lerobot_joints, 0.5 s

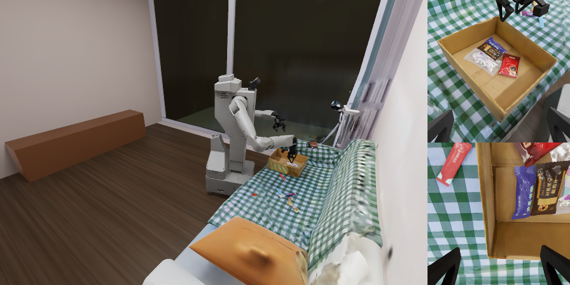R joints -48 -46 72 98 44 18 75, 558 -162 174, 17 -2 -98, 33 94 4, 78. L joints -15 49 0 -125 26 38 47, 427 193 323, 34 -75 -57, -88 -46 9, 89. Torso joints -545. Base. Camera 315 -1975 1154, -26 86 -43, 96 29 0
{"right_j1.pos": -47.8, "right_j2.pos": -45.6, "right_j3.pos": 71.9, "right_j4.pos": 98.2, "right_j5.pos": 44.2, "right_j6.pos": 17.8, "right_j7.pos": 74.6, "right_grip.pos": 87, "left_j1.pos": -14.9, "left_j2.pos": 48.6, "left_j3.pos": 0.1, "left_j4.pos": -124.7, "left_j5.pos": 25.7, "left_j6.pos": 38.4, "left_j7.pos": 47.2, "left_grip.pos": 99, "t1.pos": -545.2, "forward.pos": 0.0, "left.pos": 0.0, "turn_left.pos": 0.0}

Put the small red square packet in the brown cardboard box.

{"right_j1.pos": -44.8, "right_j2.pos": -53.9, "right_j3.pos": 71.5, "right_j4.pos": 105.2, "right_j5.pos": 44.3, "right_j6.pos": 16.1, "right_j7.pos": 72.1, "right_grip.pos": 89, "left_j1.pos": -14.9, "left_j2.pos": 48.6, "left_j3.pos": 0.1, "left_j4.pos": -124.7, "left_j5.pos": 25.7, "left_j6.pos": 38.4, "left_j7.pos": 47.2, "left_grip.pos": 99, "t1.pos": -545.2, "forward.pos": 0.0, "left.pos": 0.0, "turn_left.pos": 0.0}
